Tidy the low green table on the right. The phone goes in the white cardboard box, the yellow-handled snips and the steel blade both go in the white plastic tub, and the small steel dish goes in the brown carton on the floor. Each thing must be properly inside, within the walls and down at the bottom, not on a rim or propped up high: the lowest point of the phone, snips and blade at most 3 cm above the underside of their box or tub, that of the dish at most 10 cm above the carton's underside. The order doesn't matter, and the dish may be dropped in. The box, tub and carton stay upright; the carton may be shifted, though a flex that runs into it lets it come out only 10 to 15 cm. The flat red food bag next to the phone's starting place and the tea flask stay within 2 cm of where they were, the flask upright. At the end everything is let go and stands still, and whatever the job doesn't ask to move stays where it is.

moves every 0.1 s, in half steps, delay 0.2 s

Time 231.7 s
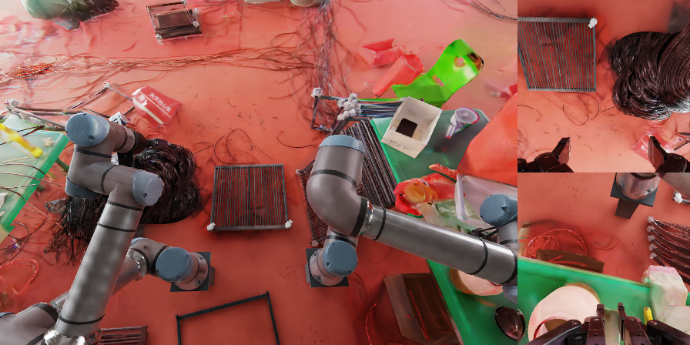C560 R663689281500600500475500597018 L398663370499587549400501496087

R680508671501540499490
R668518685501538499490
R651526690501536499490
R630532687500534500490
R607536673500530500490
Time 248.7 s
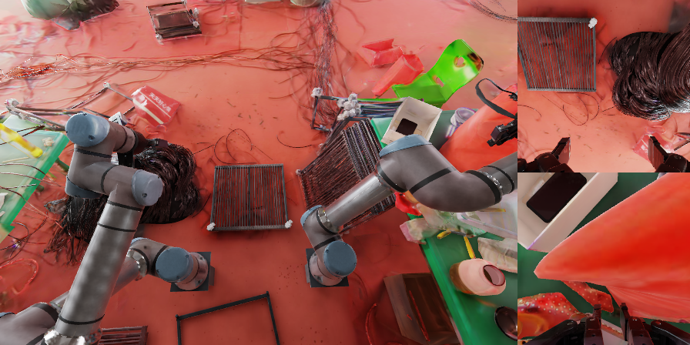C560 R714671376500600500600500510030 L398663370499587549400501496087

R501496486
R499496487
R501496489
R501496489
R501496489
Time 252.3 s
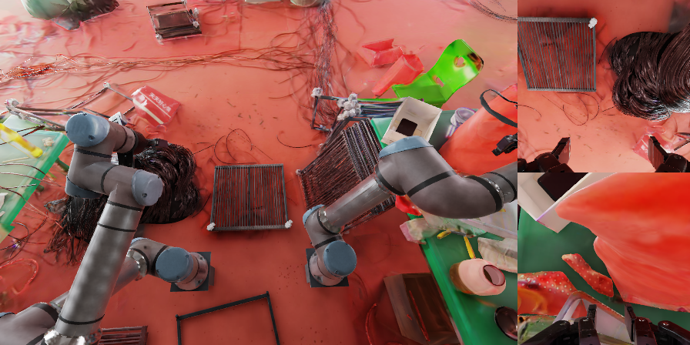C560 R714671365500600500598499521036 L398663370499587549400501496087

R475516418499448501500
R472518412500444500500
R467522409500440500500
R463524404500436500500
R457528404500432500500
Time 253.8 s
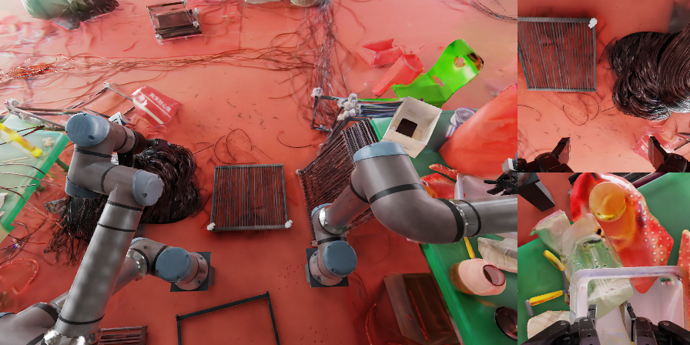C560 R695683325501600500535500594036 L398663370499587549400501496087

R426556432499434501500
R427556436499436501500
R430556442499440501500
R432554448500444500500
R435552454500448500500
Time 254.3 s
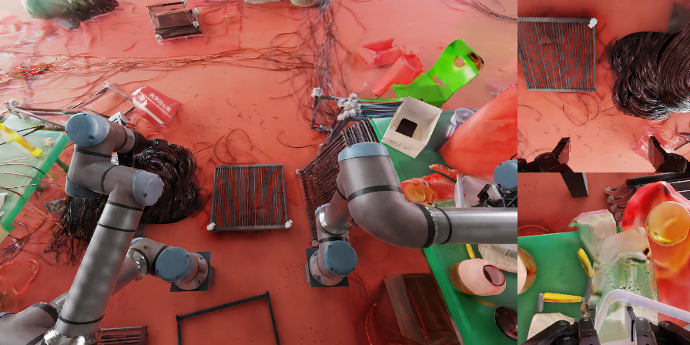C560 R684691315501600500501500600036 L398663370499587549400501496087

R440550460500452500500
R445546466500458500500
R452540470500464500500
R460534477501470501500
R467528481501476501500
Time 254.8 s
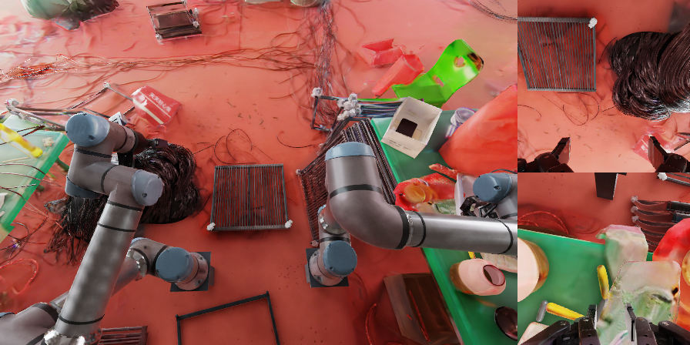C560 R674699308501600500474500597036 L398663370499587549400501496087

R478520487500482500500
R485514492500488500500
R490510495500494500500
R495506497
R496504498
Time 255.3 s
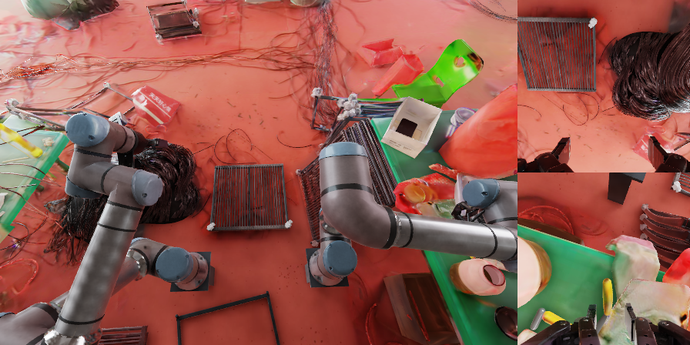C560 R670702305500600500463500593036 L398663370499587549400501496087

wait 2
R499514499
R500526500500502500500
R500538500
R500544500500504500500
R501550499499506501500
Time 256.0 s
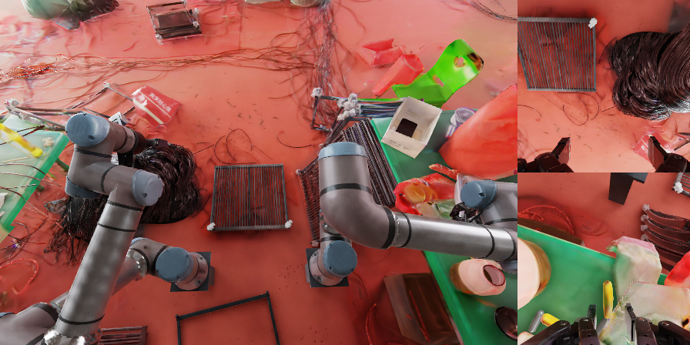C560 R669704305500600500462500593036 L398663370499587549400501496087

R501544499
R501544499
R500544500
R500548500
R500550500
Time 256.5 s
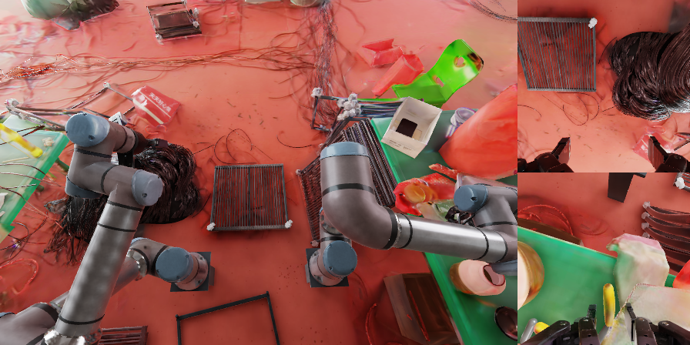C560 R670710305500600500464500593036 L398663370499587549400501496087

R500542500
R500530500
R500520500
R500512500
R500510500
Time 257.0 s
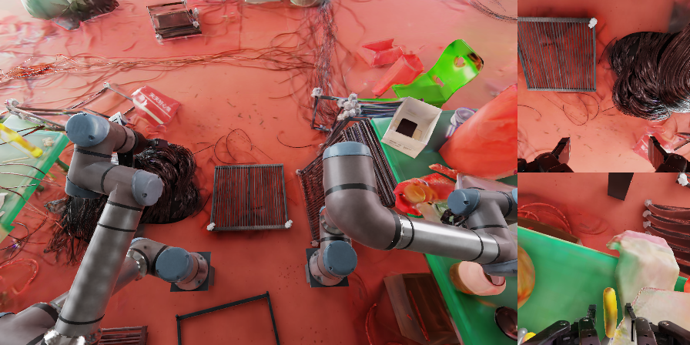C560 R670716305500600500464500593036 L398663370499587549400501496087

R500508500
R500506500
R500506500
R500506500
R500506500500500500464
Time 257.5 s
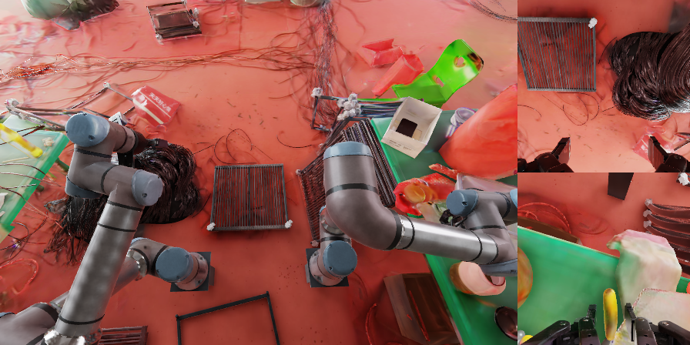C560 R670717305500600500464500593036 L398663370499587549400501496087

R499504501500500500464
R499502501500500500464
hold
R500500500500500500473
R500500500500500500483
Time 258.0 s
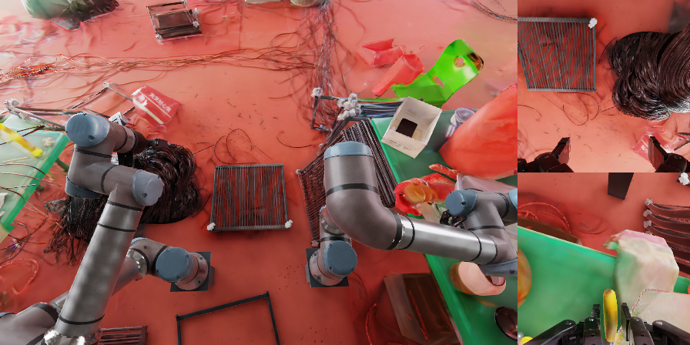C560 R669718305500600500464500593022 L398663370499587549400501496087

R499488501500500500483
R496476501500500500483
R494464503
R494464503
R483470505
R474478507
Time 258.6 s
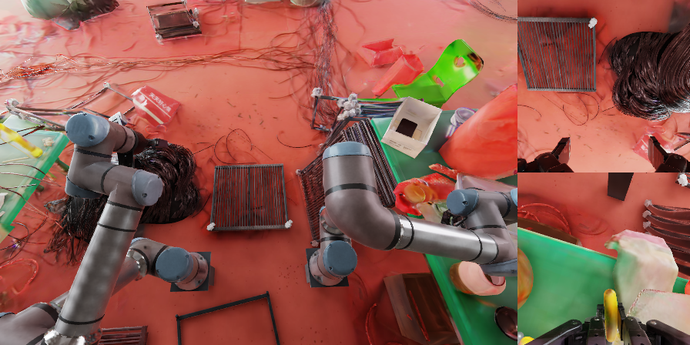C560 R669716305500600500464500593017 L398663370499587549400501496087

R465482509
R458486510
R454490512
R451490511
R458492510
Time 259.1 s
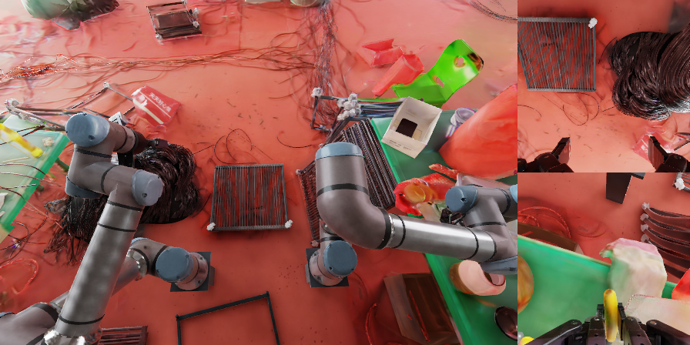C560 R665713306500600500464500593017 L398663370499587549400501496087

R458494510
R458494510
R456494510
R454492512
R453492510
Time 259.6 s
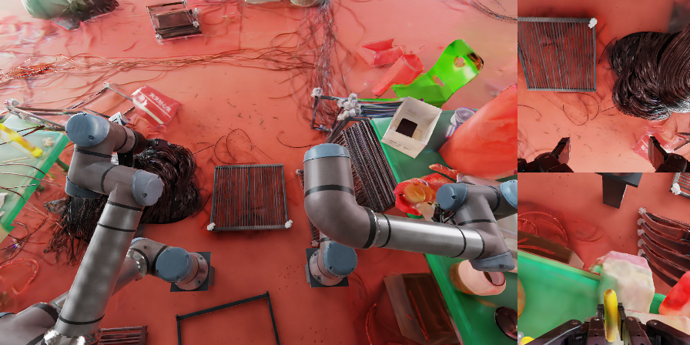C560 R659712307500600500464500593017 L398663370499587549400501496087

R456492510
R467484508
R478474506
R487464504
R494456503
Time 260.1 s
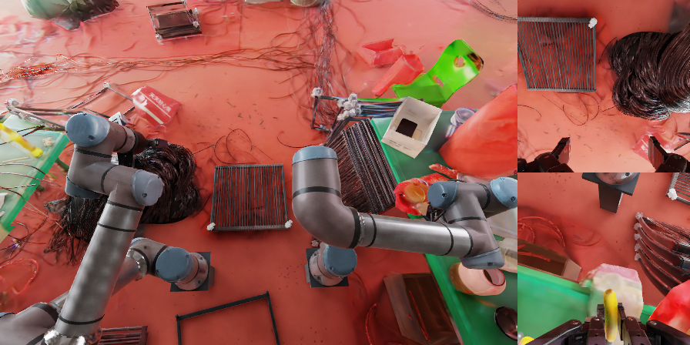C560 R653710309500600500464500593017 L398663370499587549400501496087

R496450501
R499448501
R499448501
R500448500
R500458500
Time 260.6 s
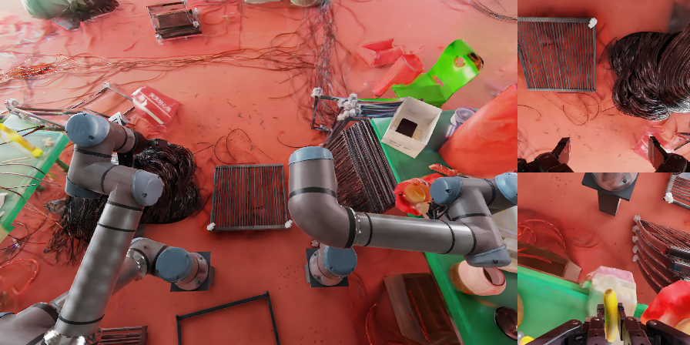C560 R651704309500600500464500593017 L398663370499587549400501496087

R500470500
R500480500
R500488500
R500494500
R500496500
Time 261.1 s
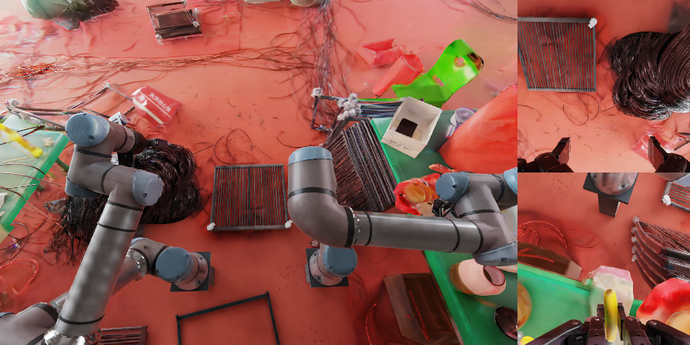C560 R651699309500600500464500593017 L398663370499587549400501496087

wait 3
R514490504
R552476513500504500490
R606458529500510500490
R669446550501514501490
R724444576501518501490
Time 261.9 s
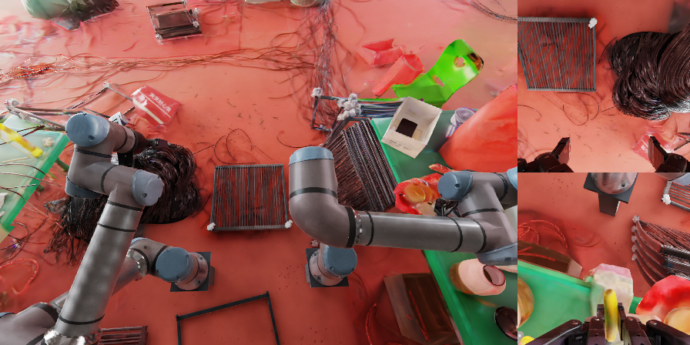C560 R653697309500600500465500594017 L398663370499587549400501496087

R689458567501516501490
R712474587500518500490
R721494606500518500490
R730512622500518500490
R679516601500514500490
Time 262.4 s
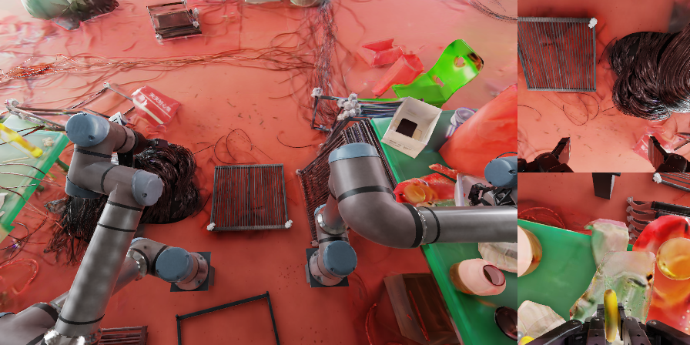C560 R681689318500600500473500596017 L398663370499587549400501496087

R656528596500512500490
R615528577500510500490
R578524554500506500490
R549516534
R526510520
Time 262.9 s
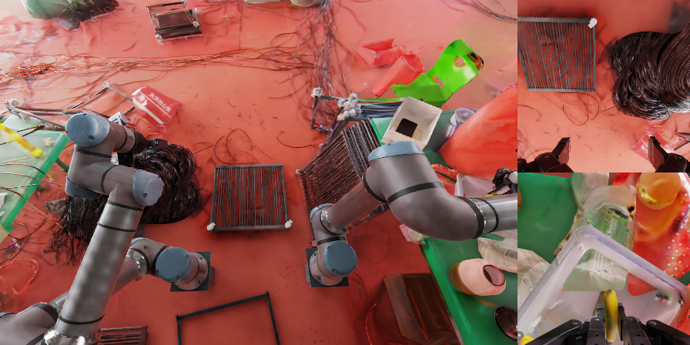C560 R708691333501600500480500598017 L398663370499587549400501496087

R515506511
R508506506
R504504504
R503504503
R501504501
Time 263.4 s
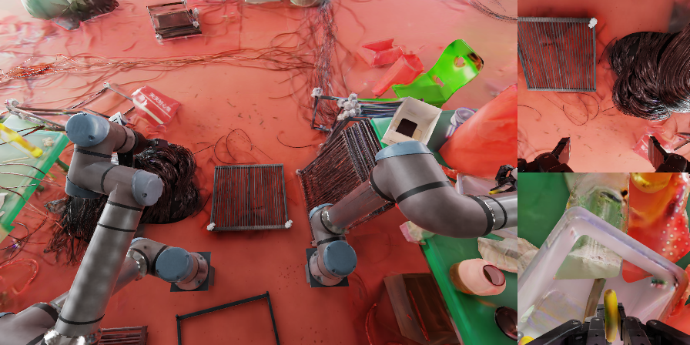C560 R713692336501600500481500598017 L398663370499587549400501496087

R501504501
R501504501
R501504501
R501504501
R501504501
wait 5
R501528499
R503588500
R500646500
R497662500
R497630500
R494586500
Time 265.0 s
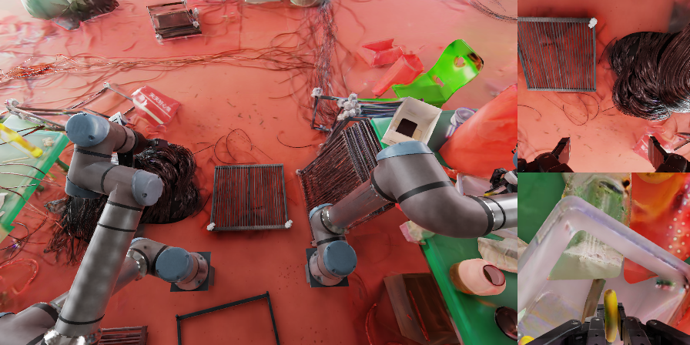C560 R713701337501600500481500598017 L398663370499587549400501496087

R497548500
R497524500
R500510500
R500504500
hold
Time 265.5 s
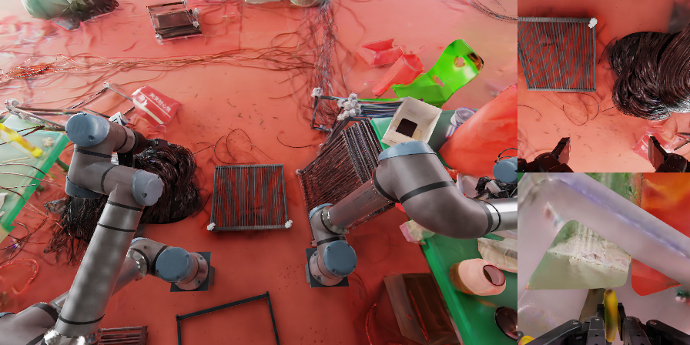C560 R713714337501600500481500598017 L398663370499587549400501496087

R500500500500500500521
R500500500500500500521
R500500500500500500521
R500500500500500500521
R500488500500500500520
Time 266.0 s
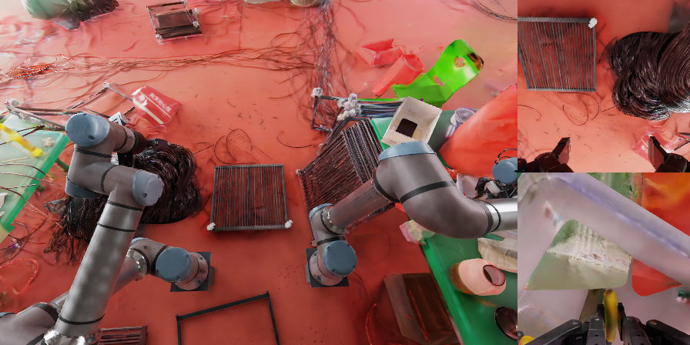C560 R713715337501600500481500598017 L398663370499587549400501496087

R500476500
R500464500
R500454500
R499448499
R499444499
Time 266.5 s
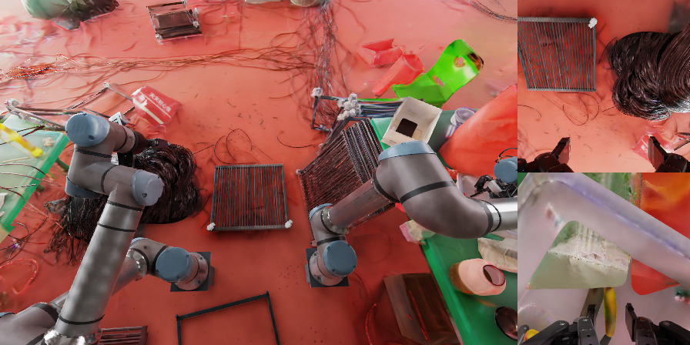C560 R713713337500600500481500598038 L398663370499587549400501496087

R499448499
R500446500
R500446500
R500446500
R500444500
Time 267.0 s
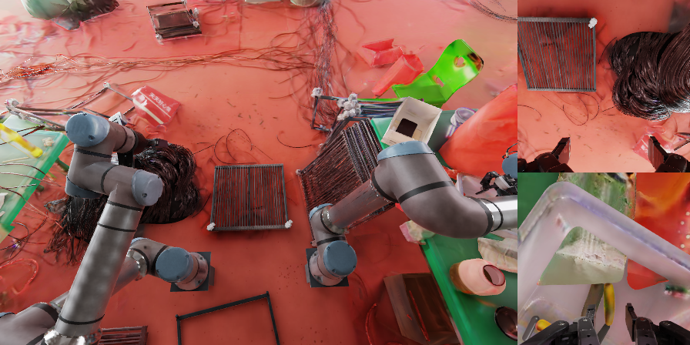C560 R713706337500600500481500598038 L398663370499587549400501496087

R499444499
R497444500
R497448500
R497460500
R500470500
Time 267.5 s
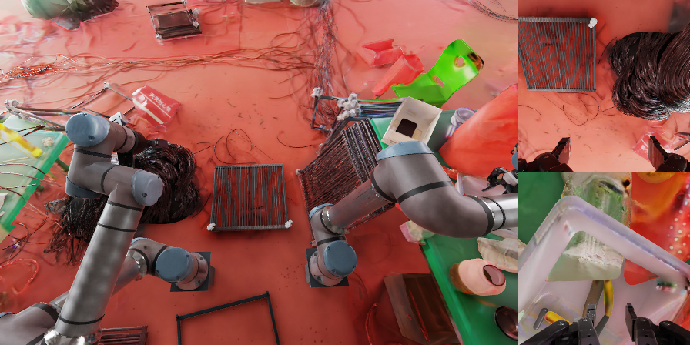C560 R713699337500600500481500598038 L398663370499587549400501496087

R500480500
R500486500
R500492500
R500494500
R499496499
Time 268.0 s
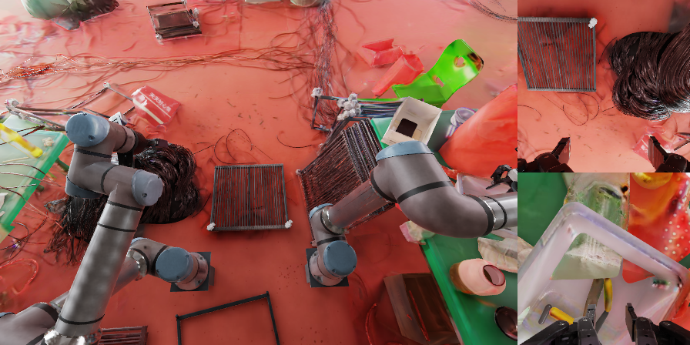C560 R713695337500600500481500598038 L398663370499587549400501496087

R499496499
R499496499
R499496499
hold
R501498483500502500500
R506502438500506500500
R509506369500512500500
R506512294500520500500
R496518222500526500500
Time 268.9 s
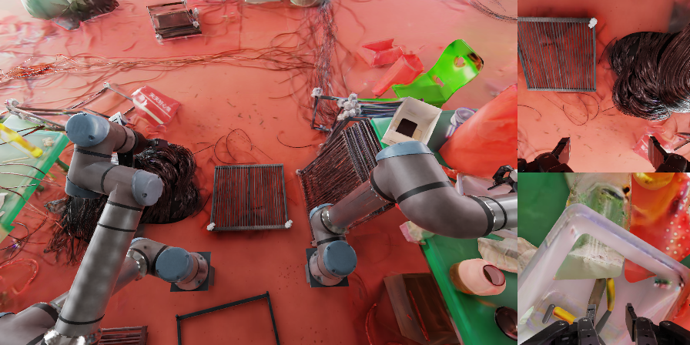C560 R713694334500600500482500598038 L398663370499587549400501496087

R492516266500522500500
R471520234500526500500
R445524214500528500500
R449520269500522500500
R426524249500526500500
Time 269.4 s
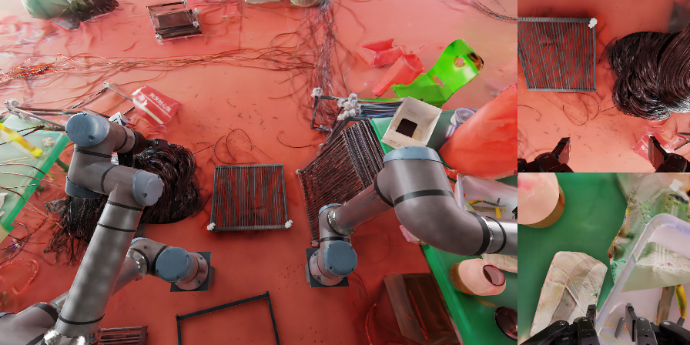C560 R713696299500600500493500600038 L398663370499587549400501496087

R407526253500526500500
R423522306500522500500
R411524311500522500500
R414522338500520500500
R425518368500516500500
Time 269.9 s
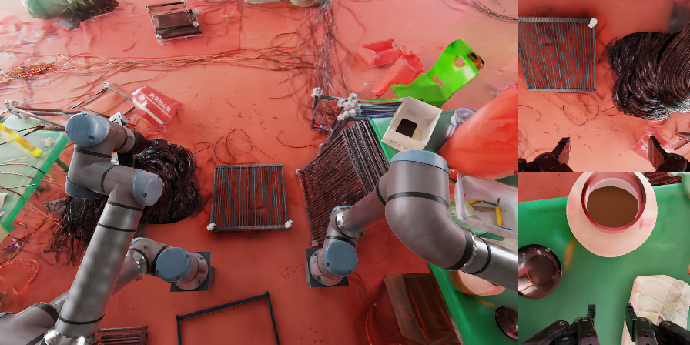C560 R702700262500600500507500600038 L398663370499587549400501496087

R446514409500510500500
R465510446500506500500
R480506472
R491504487
R496502493
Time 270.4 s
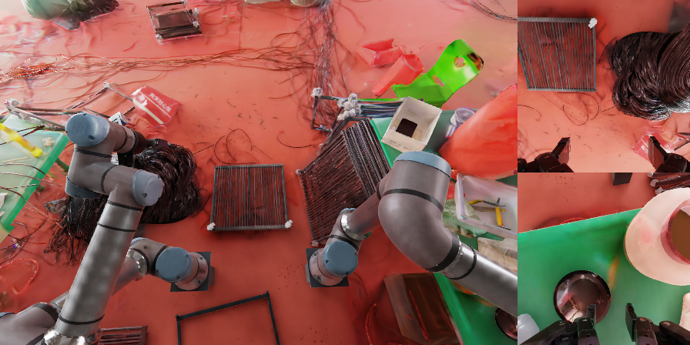C560 R692702245500600500514500599038 L398663370499587549400501496087

R499502496
hold
hold
hold
hold
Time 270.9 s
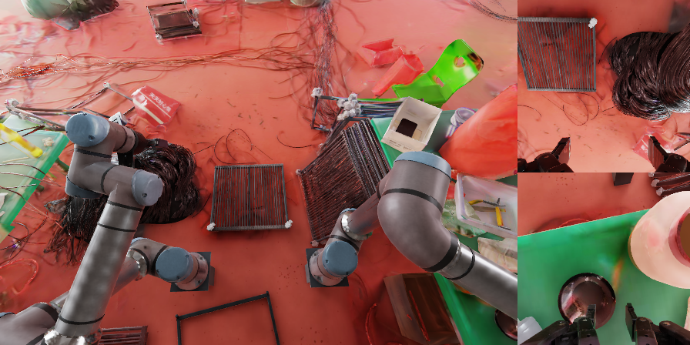C560 R691702243501600500515500599038 L398663370499587549400501496087

R500514503
R501526504
R503536506
R503544506
R503548506
R503542506
R501544504
R503544503
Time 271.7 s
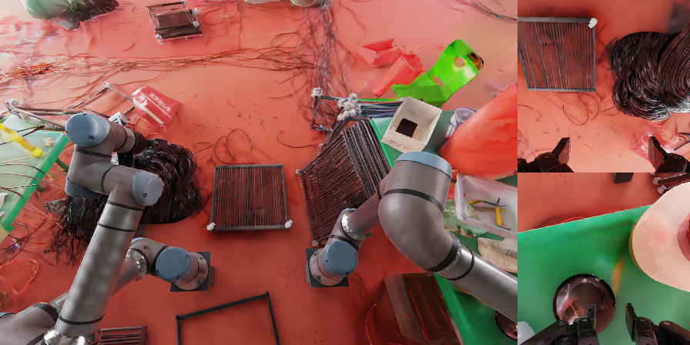C560 R692707244501600500514500599038 L398663370499587549400501496087

R501548501
R501550501
R501542501
R501530501
R501520501
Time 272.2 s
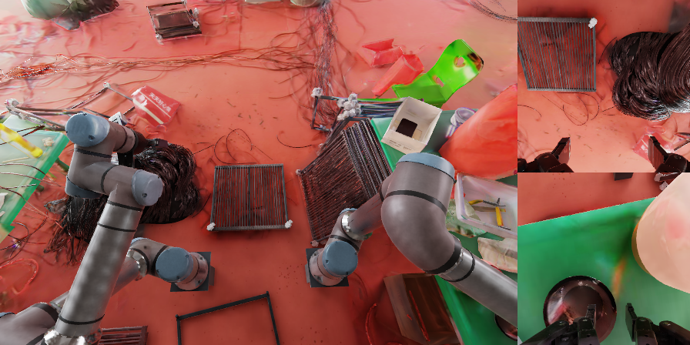C560 R692713244501600500514500599038 L398663370499587549400501496087

R499514501
R499510501
R499508501
R500508500
R500506500501500501462
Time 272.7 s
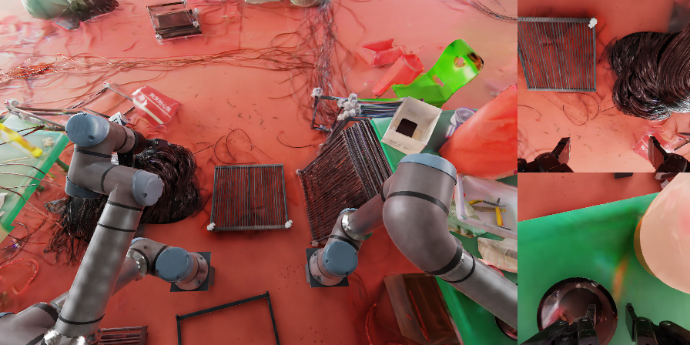C560 R692716244501600500514500599038 L398663370499587549400501496087

R501504501501500501462
R501502501500500500462
hold
R500498500500500500471
R500498500500500500483
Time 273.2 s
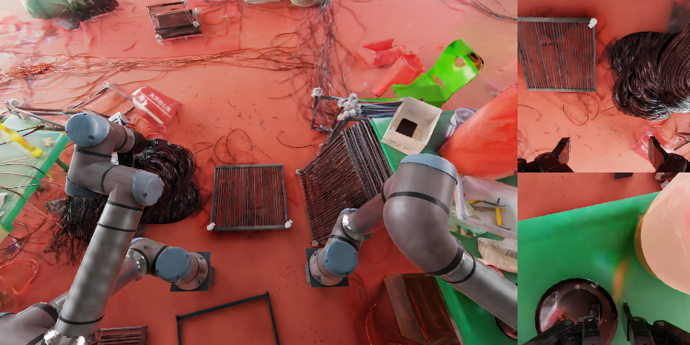C560 R692717244500600500514500599023 L398663370499587549400501496087

R500486500500500500483
R500474500500500500483
R500462500
R501454501
R501450501500500500485
R501448501500500500486
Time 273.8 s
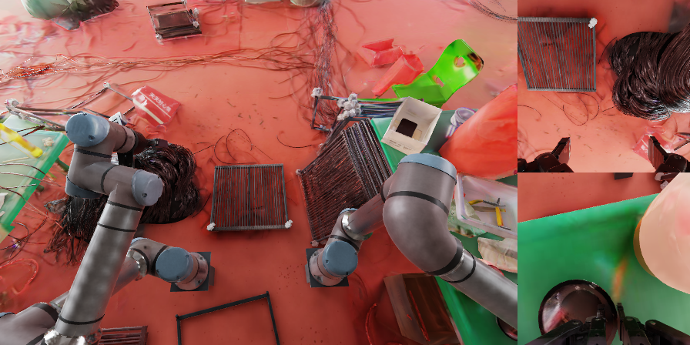C560 R692715244500600500514500599014 L398663370499587549400501496087

R500446500500500500488
R500446500500500500489
R500446500500500500490
R500446500500500500491
R500446500500500500491
